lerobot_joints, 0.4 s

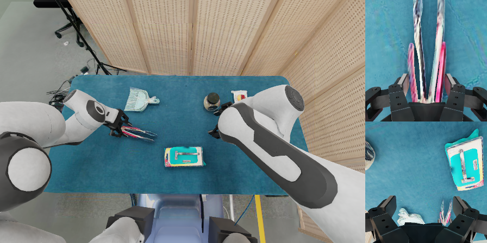R joints 67 -9 -55 -139 26 142 50, 493 -80 242, 10 42 -90, -98 22 -1, 80. L joints 31 28 -11 -126 -25 138 94, 482 358 28, -7 -42 -91, -99 13 1, 51. Camera 240 16 860, 37 5 -93, 13 -99 0
{"right_j1.pos": 67.4, "right_j2.pos": -8.8, "right_j3.pos": -54.6, "right_j4.pos": -139.1, "right_j5.pos": 26.4, "right_j6.pos": 142.4, "right_j7.pos": 50.2, "right_grip.pos": 94, "left_j1.pos": 30.6, "left_j2.pos": 27.9, "left_j3.pos": -10.9, "left_j4.pos": -126.2, "left_j5.pos": -25.4, "left_j6.pos": 138.2, "left_j7.pos": 94.3, "left_grip.pos": 60}

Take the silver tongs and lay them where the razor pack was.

{"right_j1.pos": 67.5, "right_j2.pos": -8.0, "right_j3.pos": -54.7, "right_j4.pos": -138.7, "right_j5.pos": 26.6, "right_j6.pos": 142.3, "right_j7.pos": 50.0, "right_grip.pos": 94, "left_j1.pos": 30.7, "left_j2.pos": 27.9, "left_j3.pos": -10.9, "left_j4.pos": -126.2, "left_j5.pos": -25.5, "left_j6.pos": 138.0, "left_j7.pos": 94.3, "left_grip.pos": 89}
